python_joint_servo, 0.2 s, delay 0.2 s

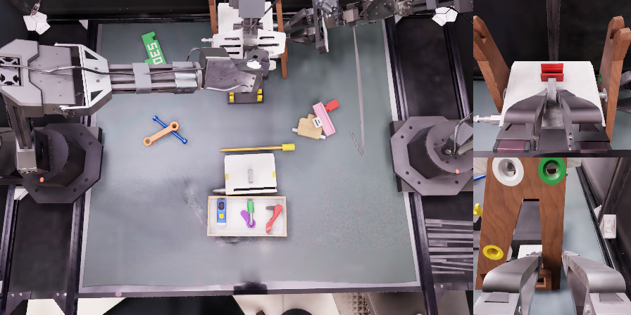R joints -64 29 26 97 57 -142, 333 -109 62, 0 93 -37, 100 0 0, 20. L joints 12 31 -9 62 69 -105, 286 -1 168, 84 1 -53, 1 -100 -1, 10. Camera -160 30 802, 21 0 -98, -2 -100 0
right.servo_j([-1.118, 0.499, 0.458, 1.698, 0.994, -2.472])
right.gripper.move(0.020)
left.servo_j([0.204, 0.533, -0.149, 1.090, 1.200, -1.830])
left.gripper.move(0.010)

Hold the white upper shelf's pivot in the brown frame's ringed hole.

right.servo_j([-1.083, 0.509, 0.433, 1.716, 0.976, -2.456])
right.gripper.move(0.000)
left.servo_j([0.204, 0.534, -0.150, 1.090, 1.201, -1.828])
left.gripper.move(0.000)
